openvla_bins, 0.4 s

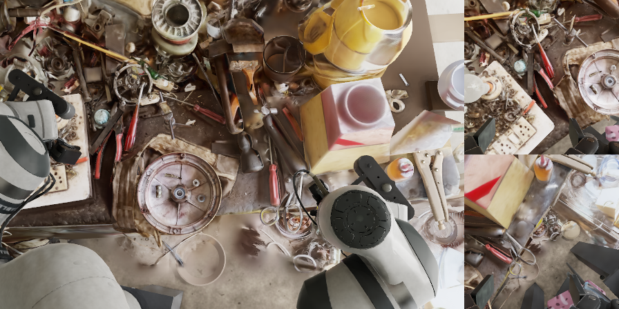R 194 117 913, 13 12 98, 58 80 -17, 89. L -345 -31 966, 12 4 99, 82 55 -12, 89. Camera 1212, 0 -21 -98

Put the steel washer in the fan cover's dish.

128 128 128 128 128 128 255 128 128 128 128 128 128 255
